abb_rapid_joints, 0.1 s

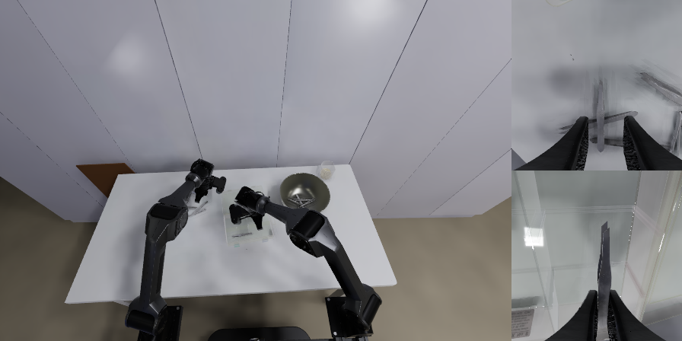R joints 45 133 -104 -23 67 -44, 370 -28 42, 19 -23 -95, 97 16 16, 7. L joints -16 138 -113 17 65 81, 494 225 47, 17 25 -95, -96 24 -11, 24. Camera -85 -7 913, 62 -1 -78, -4 -100 -1
T_ROB_R: MoveAbsJ [45.2,133.1,-104.2,-22.5,66.7,-44.3], vmax, fine, tool0;
T_ROB_R: g_MoveTo 6.7;
T_ROB_L: MoveAbsJ [-15.5,137.6,-112.8,16.7,65.2,80.6], vmax, fine, tool0;
T_ROB_L: g_MoveTo 24.1;

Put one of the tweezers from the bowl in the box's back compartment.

T_ROB_R: MoveAbsJ [45.1,134.6,-104.8,-22.8,66.0,-43.2], vmax, fine, tool0;
T_ROB_R: g_MoveTo 0.0;
T_ROB_L: MoveAbsJ [-15.3,138.6,-112.1,16.9,62.6,80.3], vmax, fine, tool0;
T_ROB_L: g_MoveTo 24.2;
